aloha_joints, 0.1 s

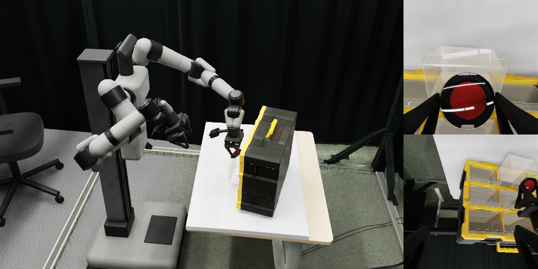R joints 51 79 114 -140 20 -67 -89, 278 -248 344, 58 -1 -81, 0 100 -1, 89. L joints -60 12 -58 -76 -43 -49 -77, 463 -60 160, 9 -3 -100, 18 98 -1, 59. Camera 473 -1534 1256, -9 82 -56, 99 11 0
[-1.039, 0.208, -1.020, -1.333, -0.745, -0.849, -1.337, 0.65, 0.885, 1.372, 1.996, -2.448, 0.343, -1.175, -1.547, 0.99]

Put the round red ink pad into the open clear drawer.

[-1.038, 0.177, -1.005, -1.304, -0.799, -0.885, -1.311, 0.59, 0.885, 1.372, 1.996, -2.448, 0.343, -1.175, -1.547, 0.99]
